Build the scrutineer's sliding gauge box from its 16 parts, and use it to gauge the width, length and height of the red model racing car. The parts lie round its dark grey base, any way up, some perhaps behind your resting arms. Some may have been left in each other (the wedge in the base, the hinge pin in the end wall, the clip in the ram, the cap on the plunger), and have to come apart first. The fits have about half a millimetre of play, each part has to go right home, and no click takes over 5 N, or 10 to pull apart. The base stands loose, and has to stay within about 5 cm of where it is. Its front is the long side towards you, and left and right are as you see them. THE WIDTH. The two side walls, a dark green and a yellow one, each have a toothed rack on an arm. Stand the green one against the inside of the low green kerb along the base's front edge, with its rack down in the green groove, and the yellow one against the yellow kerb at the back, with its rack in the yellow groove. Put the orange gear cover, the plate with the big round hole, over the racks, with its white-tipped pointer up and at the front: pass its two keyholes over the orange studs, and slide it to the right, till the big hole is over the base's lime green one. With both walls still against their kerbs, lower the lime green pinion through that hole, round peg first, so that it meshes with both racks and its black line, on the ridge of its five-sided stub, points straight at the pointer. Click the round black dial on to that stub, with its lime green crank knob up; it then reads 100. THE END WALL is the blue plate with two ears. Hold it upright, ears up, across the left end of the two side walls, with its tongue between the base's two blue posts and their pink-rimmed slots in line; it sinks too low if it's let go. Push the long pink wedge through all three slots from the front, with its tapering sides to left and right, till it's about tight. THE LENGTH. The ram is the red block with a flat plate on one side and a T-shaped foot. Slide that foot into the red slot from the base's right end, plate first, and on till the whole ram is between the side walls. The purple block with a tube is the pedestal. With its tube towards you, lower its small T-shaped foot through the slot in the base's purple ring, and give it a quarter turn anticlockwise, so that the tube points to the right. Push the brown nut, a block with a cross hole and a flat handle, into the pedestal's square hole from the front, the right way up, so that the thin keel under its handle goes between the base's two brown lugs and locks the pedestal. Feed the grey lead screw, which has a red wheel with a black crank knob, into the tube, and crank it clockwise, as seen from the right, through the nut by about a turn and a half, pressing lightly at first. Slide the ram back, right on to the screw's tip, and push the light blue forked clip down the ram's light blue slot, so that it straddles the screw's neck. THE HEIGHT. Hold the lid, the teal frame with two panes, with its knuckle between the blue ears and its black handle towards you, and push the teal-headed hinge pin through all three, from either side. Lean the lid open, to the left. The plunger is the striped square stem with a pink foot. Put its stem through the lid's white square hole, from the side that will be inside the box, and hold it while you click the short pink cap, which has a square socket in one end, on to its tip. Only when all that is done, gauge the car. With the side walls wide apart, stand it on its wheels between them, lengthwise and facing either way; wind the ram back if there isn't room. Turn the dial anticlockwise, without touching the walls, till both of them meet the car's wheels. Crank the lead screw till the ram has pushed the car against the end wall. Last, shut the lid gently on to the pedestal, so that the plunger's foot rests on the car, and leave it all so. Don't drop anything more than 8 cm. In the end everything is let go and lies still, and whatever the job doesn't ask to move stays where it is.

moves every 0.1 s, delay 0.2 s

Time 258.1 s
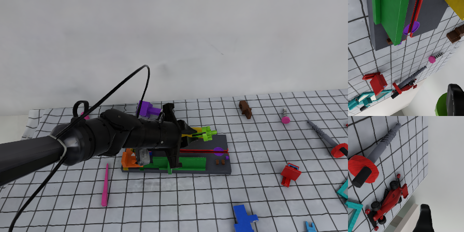C547 R614599330529553580511415552055 L504605334563563546490448585011

R503516477491514520500 L474487512524504519490
R495516479491511521500 L474485512524504520490
R489515480492510522500 L473485512524504520490
R483512483493508523505 L473483512524503520490
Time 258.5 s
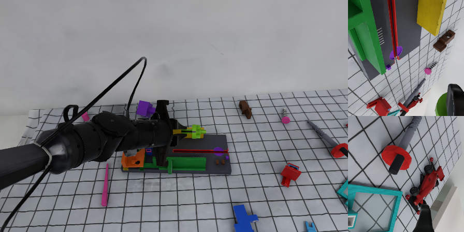C547 R616605322530566569539426555055 L498602336555562557504430572011

R479510484493507524505 L473482512524503521490
R473506487495504525500 L473480511523503521490
R468504489496503526500 L473479511523503521490
R464499493498501526500 L474478510523503522490
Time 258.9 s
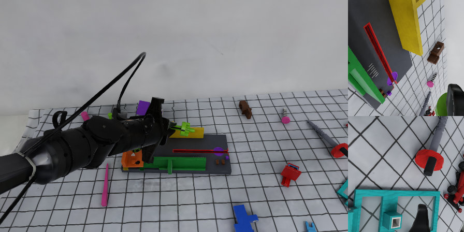C547 R610609316519577561562443554059 L491599337546558567522419555011

R461495495499500526500 L473478510523502522490
R459489498501498526500 L473477509523502522490
R458486499502497526500 L474477509522502522490
R457479501504495526500 L475483509520502524490
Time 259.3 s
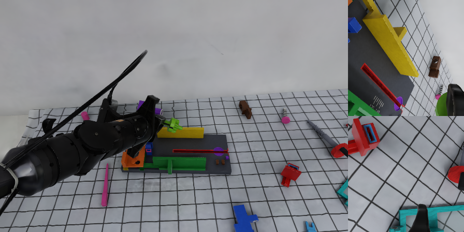C547 R598608314496580560579466552059 L484594338537552577544417535011

R456475503506494526500 L476489510518502525490
R457469504508492525500 L477499512515502526490
R458465505509492524500 L478506512513501525490
R469472504507493516500 L483505511510500519490
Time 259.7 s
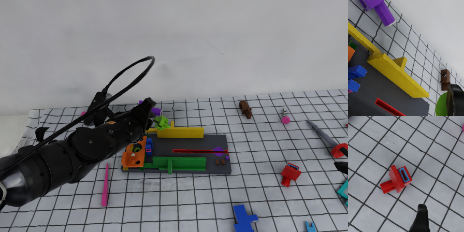C547 R586601314474572564584485552059 L479594340530548582564426520011

R471470503509493516500 L484510511508501520490
R471466503510492517500 L485514511507502522490
R475471502509492514500 L487511510506502519490
R479474502508493511500 L486512510507502521490
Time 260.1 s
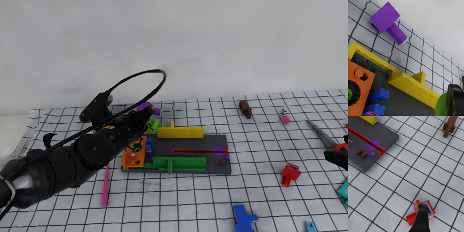C547 R580594316461562568584495554059 L475598341524549584576437516011

R482477501507494508500 L485514510507503524490
R486482500506495506500 L483517511508504527490
R490487500504495504500 L483518510507505529490
R493491500503496502500 L484517509507506529490
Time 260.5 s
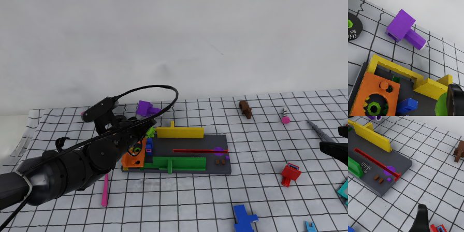C547 R575588316453554570583500556059 L472606342515551585590457510011

R494493500502496501500 L485515509507507529490
R494494500502496501500 L487515508507507526490
R494494500502496501500 L488514507506506523490
R495495500502497501500 L491508506506504517490
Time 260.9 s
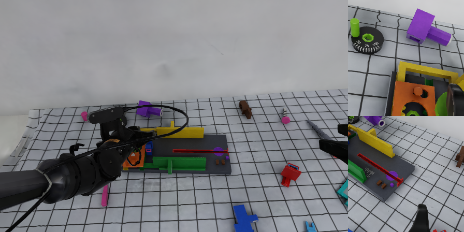C547 R574587316452553570582500557059 L468614343508552585598482501011

R497497500 L494506506505503512490
L496504506505502507490
L498504506505502505490
L498504506505501504490
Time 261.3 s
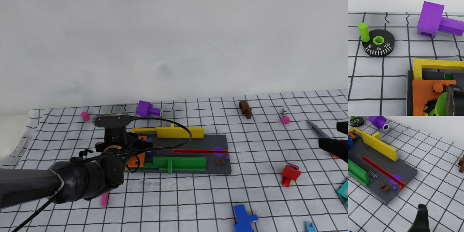C547 R573586316450551570581499559059 L467619343506552585600493498011

L497502506505500504490
L497502506505500503490
L498501506505500502490
L499501505505501502490
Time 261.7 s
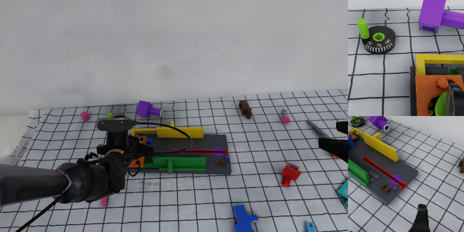C547 R573586316450551570581499559059 L466622343505552585600495498011

L499498505504501502490
L499497504504501502490
L499497504503500502490
L499497504503500502490
